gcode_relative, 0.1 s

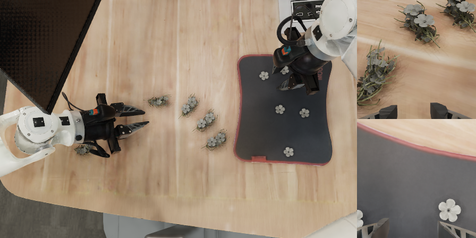R 398 -314 66, -10 41 -91, 97 24 1, 33. L 326 26 33, 22 -74 -63, -95 -30 2, 23. Camera 120 -205 842, 24 16 -96, -1 -99 -17

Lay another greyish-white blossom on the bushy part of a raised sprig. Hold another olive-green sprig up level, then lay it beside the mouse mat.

T1 G91 G1 X1.3 Y-10.7 Z-3.0 A0.0 B0.0 C-0.8 S34.0
T2 G91 G1 X6.2 Y4.8 Z1.0 A-0.2 B-0.2 C-3.1 S23.1
